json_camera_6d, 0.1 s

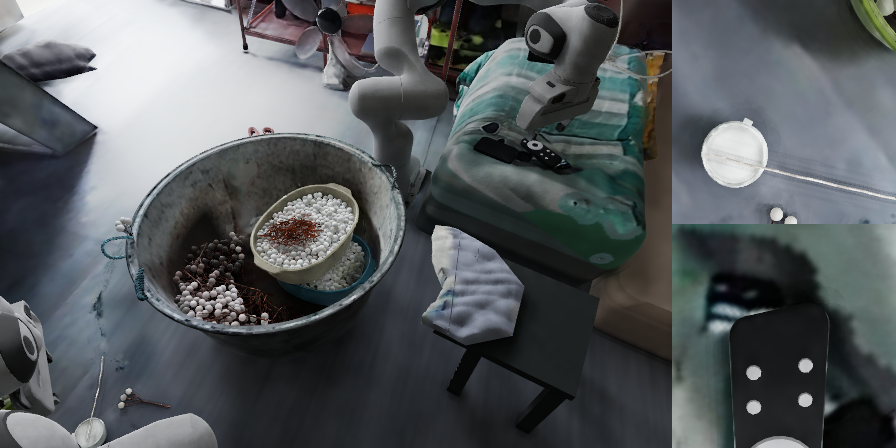R 505 -223 1114, -4 66 75, -90 30 -30, 78. L -534 287 863, 4 66 75, -49 -64 59, 77. Camera 1065, 0 -64 -77
{"right": {"position": [0.505, -0.223, 1.114], "rotation": [0.425, 0.694, -0.582, -0.905, 0.298, -0.305], "gripper": 0.078}, "left": {"position": [-0.534, 0.287, 0.863], "rotation": [-0.869, 0.394, -0.301, -0.494, -0.640, 0.589], "gripper": 0.077}}

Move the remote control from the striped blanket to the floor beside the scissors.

{"right": {"position": [0.512, -0.200, 1.125], "rotation": [0.425, 0.694, -0.581, -0.905, 0.326, -0.272], "gripper": 0.077}, "left": {"position": [-0.534, 0.287, 0.863], "rotation": [-0.869, 0.394, -0.301, -0.494, -0.640, 0.589], "gripper": 0.078}}
